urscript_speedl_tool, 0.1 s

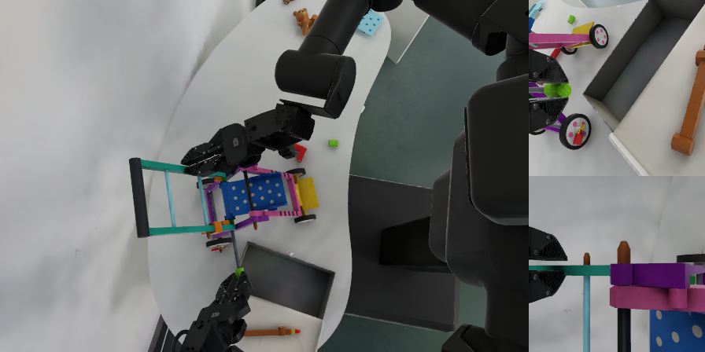R -155 703 189, -85 49 -17, 20 0 -98, 12. L -55 795 -39, 18 81 56, -92 33 -19, 18. Camera 963, 0 97 24, 100 0 0

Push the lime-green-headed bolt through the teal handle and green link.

speedl(in_tool([0.000, 0.000, 0.000, 0.00, 0.00, 0.00]), a=5) # right
rq_move(255) # right
speedl(in_tool([-0.003, 0.007, 0.000, 0.00, 0.00, 0.00]), a=5) # left
rq_move(184) # left
